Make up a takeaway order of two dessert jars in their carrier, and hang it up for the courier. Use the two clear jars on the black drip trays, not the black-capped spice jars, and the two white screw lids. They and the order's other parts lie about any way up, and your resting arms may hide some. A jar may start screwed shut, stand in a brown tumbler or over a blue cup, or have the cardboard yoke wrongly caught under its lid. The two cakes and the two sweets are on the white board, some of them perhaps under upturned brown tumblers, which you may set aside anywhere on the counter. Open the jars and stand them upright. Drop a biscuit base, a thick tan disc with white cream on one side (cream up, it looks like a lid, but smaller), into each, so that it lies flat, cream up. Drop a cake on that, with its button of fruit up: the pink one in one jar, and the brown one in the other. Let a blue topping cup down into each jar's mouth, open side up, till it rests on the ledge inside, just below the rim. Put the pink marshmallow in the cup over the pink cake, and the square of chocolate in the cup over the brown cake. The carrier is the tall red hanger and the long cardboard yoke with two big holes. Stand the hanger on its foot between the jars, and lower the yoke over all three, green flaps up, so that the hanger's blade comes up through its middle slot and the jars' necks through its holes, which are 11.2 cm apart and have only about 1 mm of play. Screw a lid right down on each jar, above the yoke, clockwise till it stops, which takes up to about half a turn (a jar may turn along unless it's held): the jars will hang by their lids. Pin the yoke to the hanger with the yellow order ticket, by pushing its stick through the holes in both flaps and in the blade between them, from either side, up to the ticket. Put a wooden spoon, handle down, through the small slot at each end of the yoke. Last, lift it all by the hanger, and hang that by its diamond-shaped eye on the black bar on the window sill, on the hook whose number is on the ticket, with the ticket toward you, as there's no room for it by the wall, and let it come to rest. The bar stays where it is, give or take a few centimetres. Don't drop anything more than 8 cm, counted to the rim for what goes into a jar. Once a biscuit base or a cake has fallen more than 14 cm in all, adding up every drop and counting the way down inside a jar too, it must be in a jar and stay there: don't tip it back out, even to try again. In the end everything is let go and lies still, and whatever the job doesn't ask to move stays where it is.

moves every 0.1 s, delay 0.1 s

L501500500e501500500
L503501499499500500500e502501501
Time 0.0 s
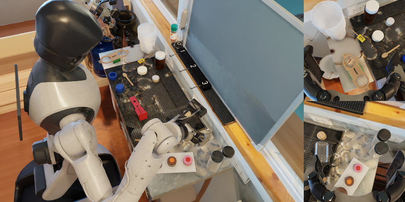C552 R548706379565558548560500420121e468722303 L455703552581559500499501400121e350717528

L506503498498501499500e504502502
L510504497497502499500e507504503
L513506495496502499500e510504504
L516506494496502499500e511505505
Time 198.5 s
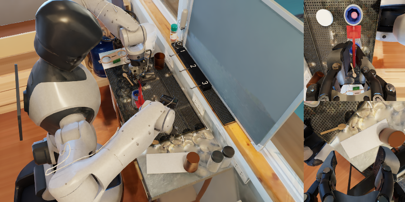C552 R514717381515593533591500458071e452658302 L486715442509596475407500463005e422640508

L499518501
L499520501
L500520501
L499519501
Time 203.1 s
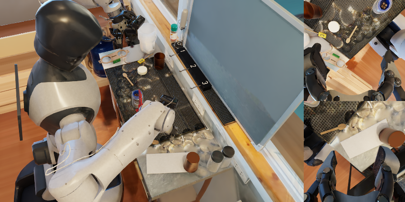C552 R514717381515593533591500458071e452658302 L470691495532594489459503409100e378648529

L489498535500485498500
L488499534499486498500
L488499533499485498500
L488499533499485498500e480508498
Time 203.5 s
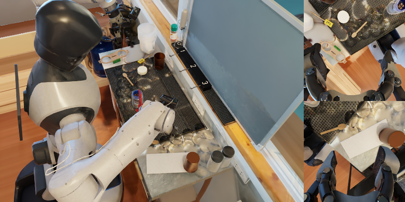C552 R514717381515593533591500458071e452658302 L465691509536593496480504402100e370652530

L489499533499486498500e480504495
L488500535500485498500
L489501535500485498500
L489506532499486498500
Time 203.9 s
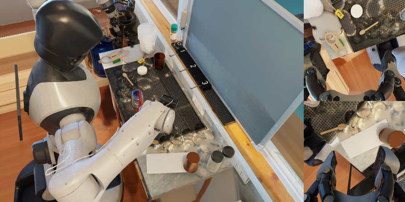C552 R514717381515593533591500458071e452658302 L461691523538593504501504400100e363656530

L489510532499486498500e484509498
L490517528499488498500e483505495
L490521526499488499500
L492526521499490499500
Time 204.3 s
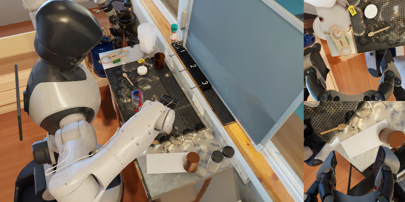C552 R514717381515593533591500458071e452658302 L457697536539592511521503402100e357661530

L493529518499492499500
L494531514499494499500e486492488
L495532512500495499500e488484485
L491534514500494501500
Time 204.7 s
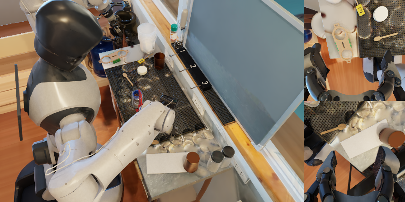C552 R514717381515593533591500458071e452658302 L455708543540591514531501405100e353664529

L493535512499494501500
L494534512500494500500
L494533511500495500500
L494533512499495500500
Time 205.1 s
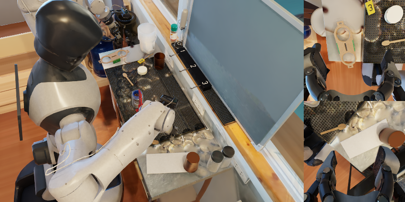C552 R514717381515593533591500458071e452658302 L453722548538591518538502408100e351662527

L494534512499494500500e501496499
L494534512499494500500e503496500
L492536511499495501500
L495522507500497501500
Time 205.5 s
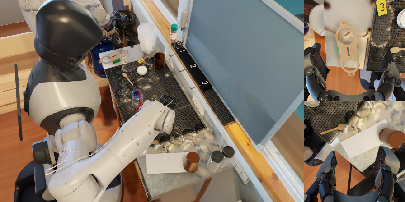C552 R514717381515593533591500458071e452658302 L451736553538590520545501411100e351662527

L496519505499497501500
L497520507500496500500
L496522507499496500500
L497513504
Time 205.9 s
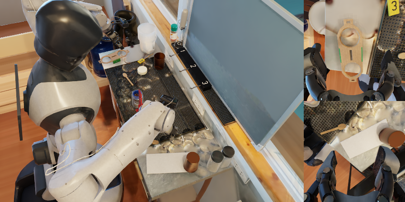C552 R514717381515593533591500458071e452658302 L450744556537590522550501413100e352663528

L497511504
L498511505500498500500
L498511505
L499509504
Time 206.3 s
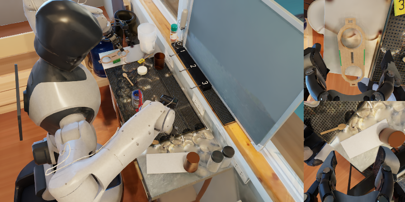C552 R514717381515593533591500458071e452658302 L449748557537590522551500414100e353664529

L499507504500498500500
L498506503
L498506503
L499506503
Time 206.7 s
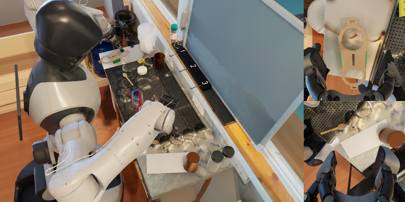C552 R514717381515593533591500458071e452658302 L449751558536590523553500415100e353665530

L499505502
L499504502500499500500
L499503502
L499502501
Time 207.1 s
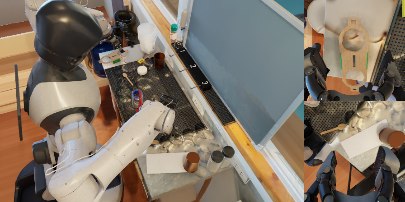C552 R514717381515593533591500458071e452658302 L449753559536590523553500415100e354666530

hold
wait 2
L502511503
L504520504
L502516502
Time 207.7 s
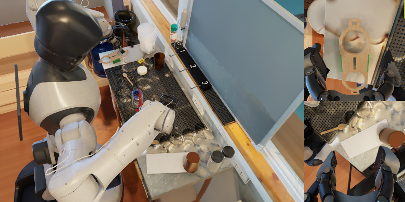C552 R514717381515593533591500458071e452658302 L450755560536590523553501415100e355667531

L502514502
L503514503
L502515501
L502512502
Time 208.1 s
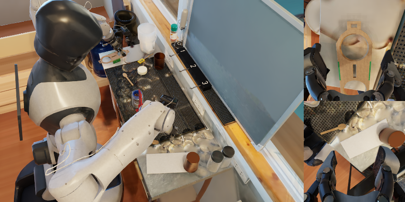C552 R514717381515593533591500458071e452658302 L451761560536590523553500415100e357671534

L502510502
L502509502
L501505502
L500504502
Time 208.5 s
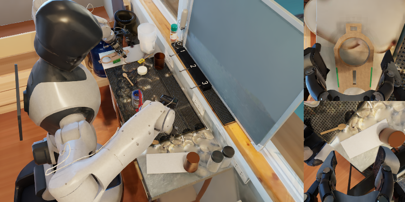C552 R514717381515593533591500458071e452658302 L452765561536590523553500415100e358673535

L501504502
L501505501
L501505501
L501505502
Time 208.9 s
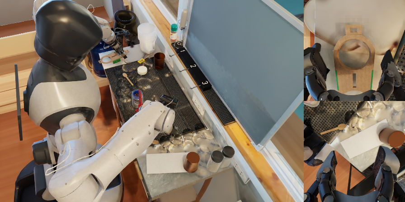C552 R514717381515593533591500458071e452658302 L452767561536590523553500415100e359674536

L500504501
L500502501500499500460
L500501501500499500460
L500500500500500500460
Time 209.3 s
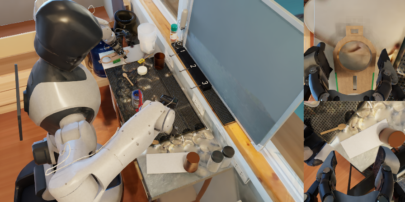C552 R514717381515593533591500458071e452658302 L452768561536590523554500416084e359675536

L500500500500500500460
L500500500500500500460
L500500500500500500460
hold
